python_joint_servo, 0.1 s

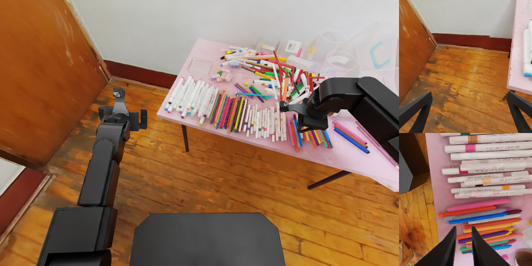R joints -33 39 35 -70 -37 62 78, 535 -320 75, 0 -1 -100, 96 -27 0, 20. L joints 5 -9 1 87 0 0 -34, 604 280 85, 85 10 -52, 2 -99 -16, 99. Torso joints 160. Base. Camera 218 27 594, 50 0 -87, 0 -100 0
right.servo_j([-0.576, 0.675, 0.614, -1.215, -0.654, 1.085, 1.366])
right.gripper.move(0.020)
left.servo_j([0.083, -0.161, 0.009, 1.519, -0.003, -0.006, -0.589])
left.gripper.move(0.099)
torso.move(0.160)
base.move(0.000, 0.000, 0.000)

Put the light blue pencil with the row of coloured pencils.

base.move(0.010, 0.001, 0.008)
